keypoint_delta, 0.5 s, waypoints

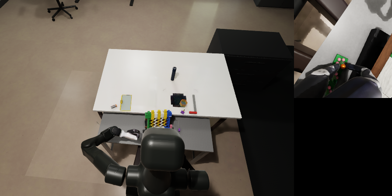R 111 1325 420, -24 96 11, -49 -22 84, 12, tips -10 91 171, -10 125 184, -17 88 124, -37 96 123, -56 103 119. L -54 1270 465, 73 19 65, 54 42 -73, 0, tips -10 107 161, -12 139 166, 6 108 114, 22 106 114, 43 109 112. Camera 1281, 1 85 53, 100 -1 0

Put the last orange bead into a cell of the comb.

R500492500491497513503502492t500502499i500498499r500500500 L500500500498498503503502497t500500500i500500500
